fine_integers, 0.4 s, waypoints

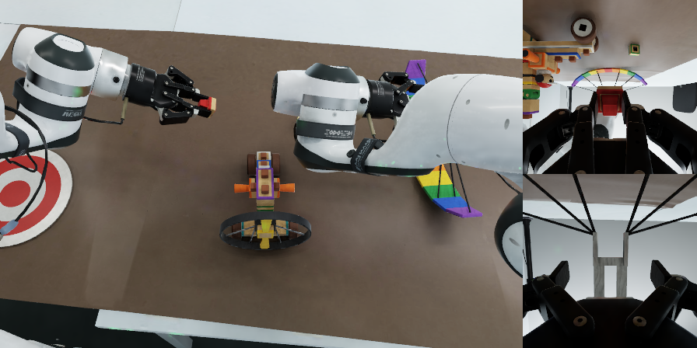R 572 -287 179, 17 -95 -25, 98 18 0, 87. L 528 186 176, 10 -87 -49, 99 11 1, 31. Camera -7 8 859, 49 6 -87, 10 -99 -1
57157,-28652,17911,12398,14905,-9619,8728,52795,18590,17611,14725,16388,-8514,3094

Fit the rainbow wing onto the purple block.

57870,-32289,17115,12488,14942,-9602,8760,52792,18585,17615,14733,16412,-8504,54
